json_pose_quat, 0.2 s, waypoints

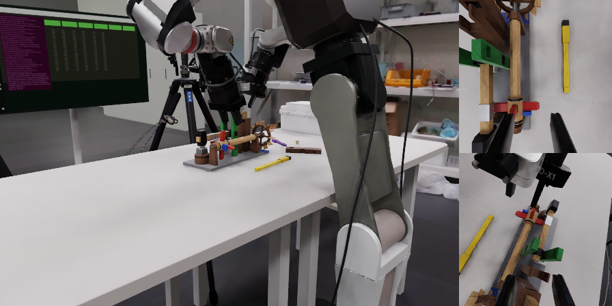R 308 -69 190, -10 63 -77, 87 43 24, 39. L 225 67 150, 5 -37 -93, -99 -13 0, 39. Camera -592 821 316, 72 -66 -24, -68 -74 0
{"right": {"position": [0.308, -0.069, 0.190], "rotation": [0.211, -0.462, -0.819, -0.267], "gripper": 0.039}, "left": {"position": [0.225, 0.067, 0.150], "rotation": [0.125, 0.738, -0.647, 0.146], "gripper": 0.039}}

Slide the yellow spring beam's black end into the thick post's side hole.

{"right": {"position": [0.291, -0.100, 0.187], "rotation": [0.175, -0.348, -0.878, -0.278], "gripper": 0.045}, "left": {"position": [0.190, 0.027, 0.128], "rotation": [0.126, 0.736, -0.650, 0.144], "gripper": 0.040}}
